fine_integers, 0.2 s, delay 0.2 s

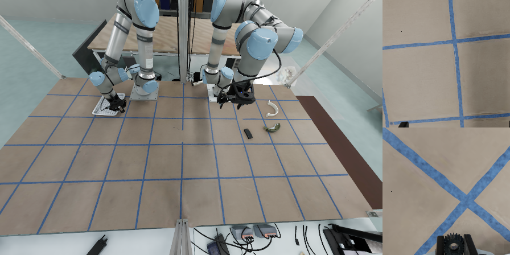R 275 -493 48, 0 0 -100, 65 -76 0, 21. L 487 246 355, -2 4 -100, -9 -100 -4, 88. Camera 866 9 805, -50 7 -86, 3 100 6
27513,-49306,4826,-29469,-10775,29,2083,48680,24628,35465,-30980,1368,343,8802

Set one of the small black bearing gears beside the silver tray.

27579,-49154,3977,-29460,-10805,49,0,48680,24629,35468,-30980,1368,342,8860
